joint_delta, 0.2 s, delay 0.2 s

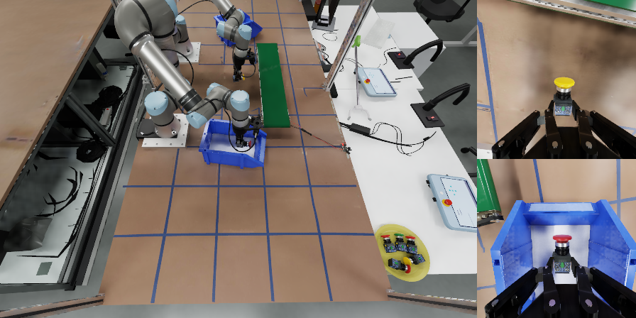R joints 53 -88 126 -129 -89 -29, 423 -524 100, 1 -1 -100, -14 -99 0, 40. L joints -112 -110 -112 -57 85 -33, 399 35 51, -17 -4 -98, 19 -98 0, 39. Camera 408 -1133 1016, 1 49 -87, 100 -1 0

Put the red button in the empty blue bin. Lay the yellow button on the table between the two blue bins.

R497553530423501497531 L500478488534500500531
